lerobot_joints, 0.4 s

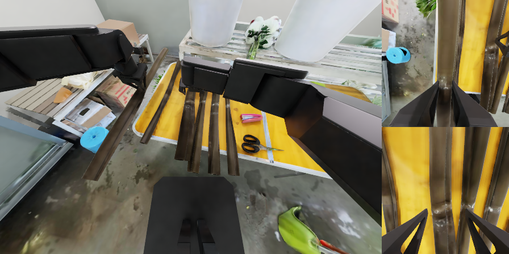R joints -69 1 83 -67 -77 -73 69, 650 15 60, 21 -3 -98, -13 -99 0, 74. L joints 86 -46 -94 104 92 48 -70, 583 228 154, 17 -3 -98, -18 -98 0, 25. Torso joints 120. Base. Camera 217 23 456, 50 0 -86, 0 -100 0
{"right_j1.pos": -68.7, "right_j2.pos": 1.4, "right_j3.pos": 83.4, "right_j4.pos": -67.2, "right_j5.pos": -76.7, "right_j6.pos": -72.6, "right_j7.pos": 68.6, "right_grip.pos": 74, "left_j1.pos": 85.6, "left_j2.pos": -46.2, "left_j3.pos": -94.4, "left_j4.pos": 104.1, "left_j5.pos": 92.3, "left_j6.pos": 47.8, "left_j7.pos": -70.2, "left_grip.pos": 25, "t1.pos": 120.0, "forward.pos": 0.0, "left.pos": 0.0, "turn_left.pos": 0.0}

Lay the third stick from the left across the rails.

{"right_j1.pos": -68.1, "right_j2.pos": 0.9, "right_j3.pos": 83.0, "right_j4.pos": -66.5, "right_j5.pos": -76.3, "right_j6.pos": -72.7, "right_j7.pos": 68.5, "right_grip.pos": 75, "left_j1.pos": 85.6, "left_j2.pos": -46.2, "left_j3.pos": -94.4, "left_j4.pos": 104.1, "left_j5.pos": 92.3, "left_j6.pos": 47.8, "left_j7.pos": -70.2, "left_grip.pos": 0, "t1.pos": 120.0, "forward.pos": 0.0, "left.pos": 0.0, "turn_left.pos": 0.0}
